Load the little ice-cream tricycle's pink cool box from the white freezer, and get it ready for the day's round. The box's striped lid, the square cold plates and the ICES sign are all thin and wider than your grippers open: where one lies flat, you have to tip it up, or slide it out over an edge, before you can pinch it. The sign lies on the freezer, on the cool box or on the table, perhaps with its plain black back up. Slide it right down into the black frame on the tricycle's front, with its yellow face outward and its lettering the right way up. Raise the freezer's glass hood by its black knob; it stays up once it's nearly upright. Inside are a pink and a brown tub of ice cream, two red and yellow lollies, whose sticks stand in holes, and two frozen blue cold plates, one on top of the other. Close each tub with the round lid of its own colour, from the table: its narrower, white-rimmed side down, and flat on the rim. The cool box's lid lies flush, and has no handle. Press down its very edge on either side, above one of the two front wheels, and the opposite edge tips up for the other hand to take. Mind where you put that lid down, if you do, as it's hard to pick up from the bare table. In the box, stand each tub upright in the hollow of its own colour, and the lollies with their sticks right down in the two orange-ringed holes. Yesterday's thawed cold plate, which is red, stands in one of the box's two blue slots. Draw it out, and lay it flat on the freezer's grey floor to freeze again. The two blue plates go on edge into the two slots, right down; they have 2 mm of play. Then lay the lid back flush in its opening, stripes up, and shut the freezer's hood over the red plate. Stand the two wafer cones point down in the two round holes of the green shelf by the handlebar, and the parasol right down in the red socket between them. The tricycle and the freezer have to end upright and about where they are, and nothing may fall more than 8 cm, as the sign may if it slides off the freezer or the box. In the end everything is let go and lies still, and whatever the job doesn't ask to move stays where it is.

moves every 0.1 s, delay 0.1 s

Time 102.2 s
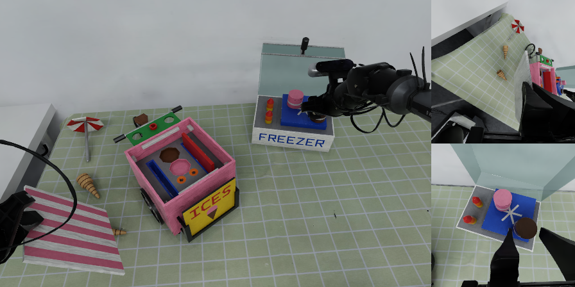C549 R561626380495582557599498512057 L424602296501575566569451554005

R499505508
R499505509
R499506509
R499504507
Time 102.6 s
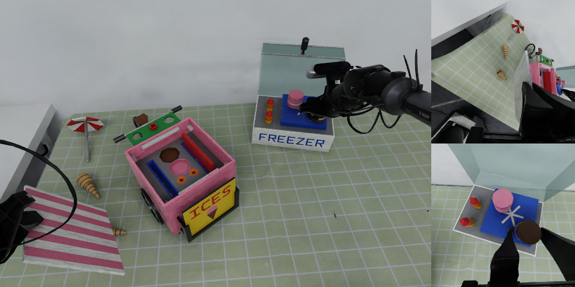C549 R561629382495582557599498511057 L424602296501575566569451554005

R499501504
R500499503
R500498503501499499495
R500498503501499499495
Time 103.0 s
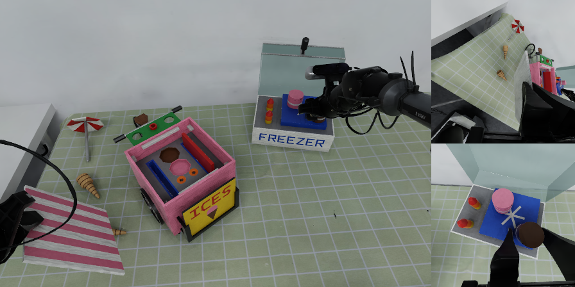C549 R561630382495582557599498511056 L424602296501575566569451554005

R500498503501499499493
R500499502501499499493
R500500501501499499493
R500500501500500499493
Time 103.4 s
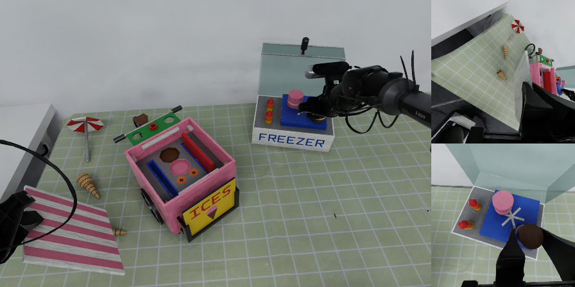C549 R561629383495581558599498511047 L424602296501575566569451554005

R500501500500500499493
R500501499500500499493
R499501499499500500493
R499501499499500500495
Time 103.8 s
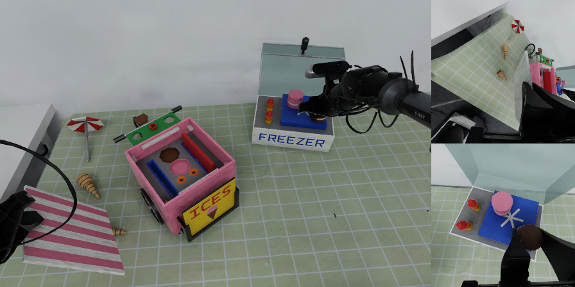C549 R561629383496581558599497512040 L424602296501575566569451554005

R499501499499500500495
R499501499499500500506
hold
hold
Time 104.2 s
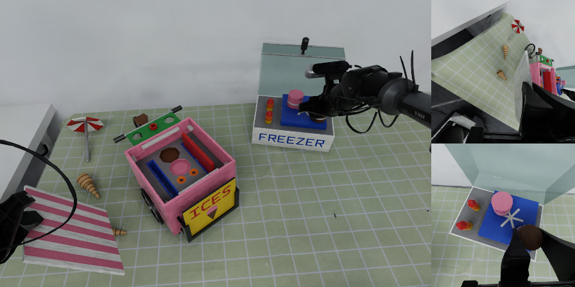C549 R561629383496581558599497512040 L424602296501575566569451554005

hold
R498484498
R495467497500499499500
R478456491500496499500
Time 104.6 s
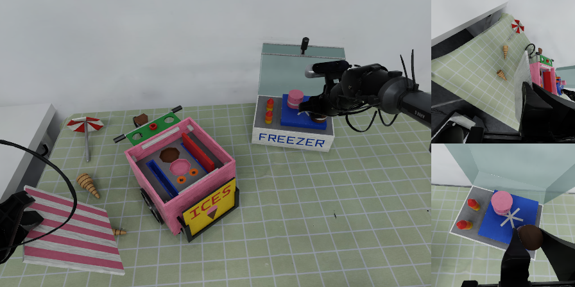C549 R561628383496583556599496512040 L424602296501575566569451554005

R462449486501494499500
R455455484502494500500
R456465484502495500500
R461473485501496500500
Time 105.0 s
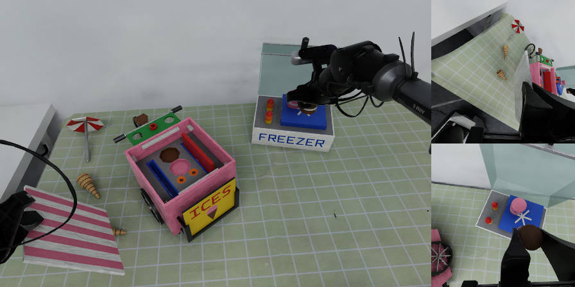C549 R547616378493583555598496519040 L424602296501575566569451554005

R476480490
R476480490502497501500
R471479488502497501500
R466477486502497501500
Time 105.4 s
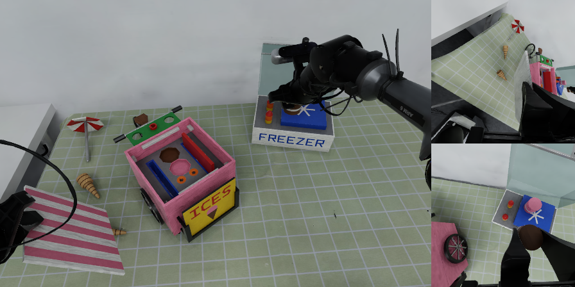C549 R539613375491584553597496522040 L424602296501575566569451554005

R473479490502497501500
R473480489503497501500
R471480488503497501500
R466480485502497502500
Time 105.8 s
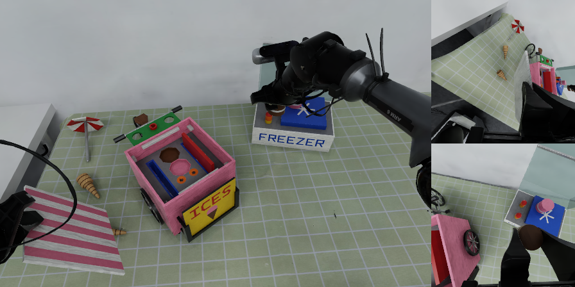C549 R529610371489584553597496526040 L424602296501575566569451554005

R474482489502498502500
R473483489502498502500
R470484487503498501500
R466484485503497501500
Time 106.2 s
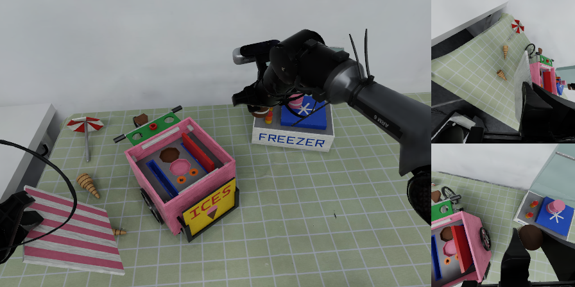C549 R518607367486584552596498529040 L424602296501575566569451554005

R474488489502497501500
R474490489501497501500
R471493488501497501500
R465493485501497501500
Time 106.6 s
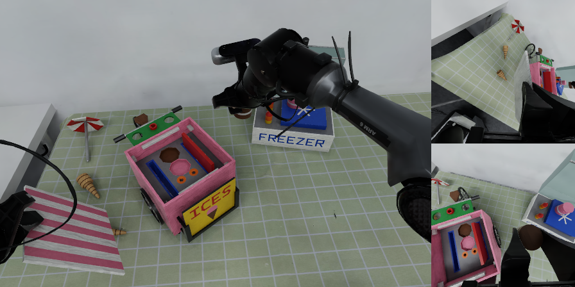C549 R508604362484583553595498533040 L424602296501575566569451554005

R473494488
R473495488502498501500
R470496487502498501500
R465496486502497501500
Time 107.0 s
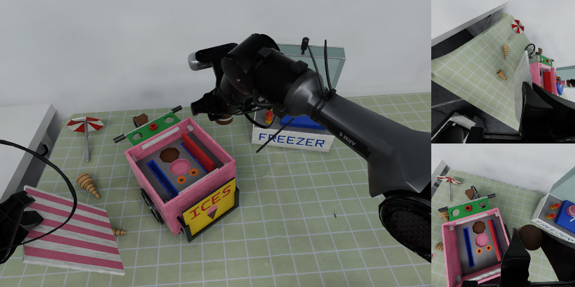C549 R498603358481583553593499536040 L424602296501575566569451554005

R473496489502497500500
R473499489502497500500
R471501488502497501500
R466503487502497501500
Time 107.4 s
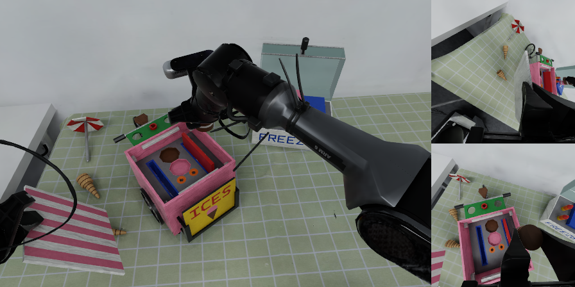C549 R487603353479582553592498539040 L424602296501575566569451554005

R474502490502498501500
R475508492502498501500
R474514494502498500500
R472517496502497501500
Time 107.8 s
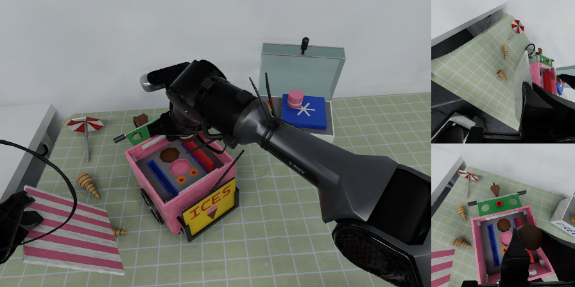C549 R478607349477582552591498542040 L424602296501575566569451554005

R477512497502497501500
R483512500502497501500
R488510505503498502500
R490509507503499502500
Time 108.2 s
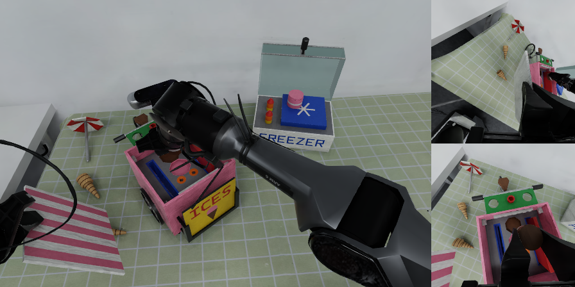C549 R471614348477583551590497545040 L424602296501575566569451554005

R490509506503499502500
R492508504503499501500
R492505504503498501500
R493503503503498501500
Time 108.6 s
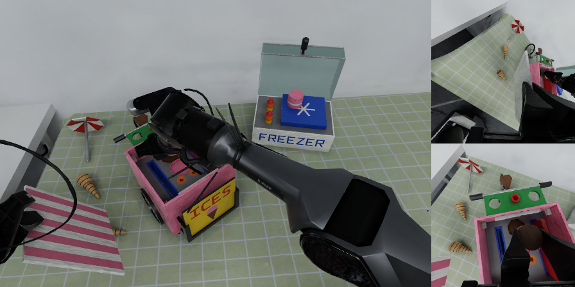C549 R469619349477582552589497545040 L424602296501575566569451554005

R494504503
R494504503
R494504503
R495501503
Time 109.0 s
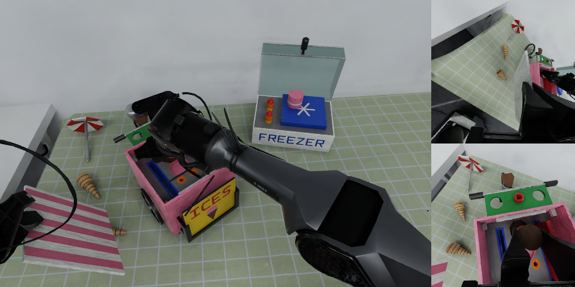C549 R468621349477582552589497545040 L424602296501575566569451554005

R496498502
R496495502
R496493502502499502500
R496493502502499502500
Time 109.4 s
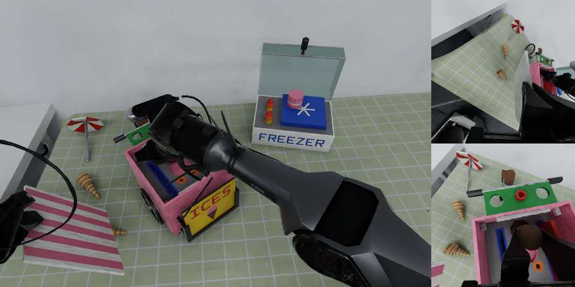C549 R468623349477583552589496546040 L424602296501575566569451554005

R496494502502499502500
R497495502
R498496502
R499497501
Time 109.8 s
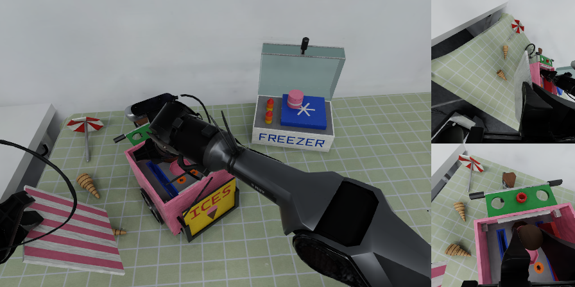C549 R467622350476582552589497546040 L424602296501575566569451554005

R500497501
R500498500
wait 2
R500499503497500499500
R499501506494499497500
R501503504494499496500
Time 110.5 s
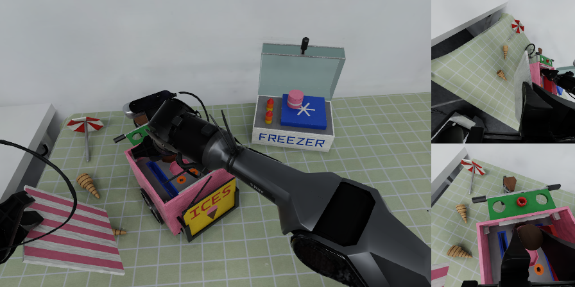C549 R465619352474581553588498547040 L424602296501575566569451554005

R505513500494500496500
R506516500496501497500
R504515499498501499500
R503515499499501500500
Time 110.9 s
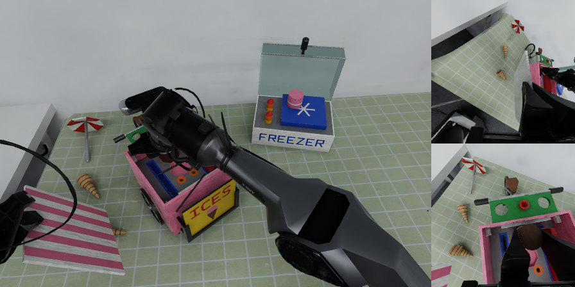C549 R465621351476583550588497548040 L424602296501575566569451554005

R502512500503500502500
R502505502506501504500
R502504502505501504500
R501503501502501502500
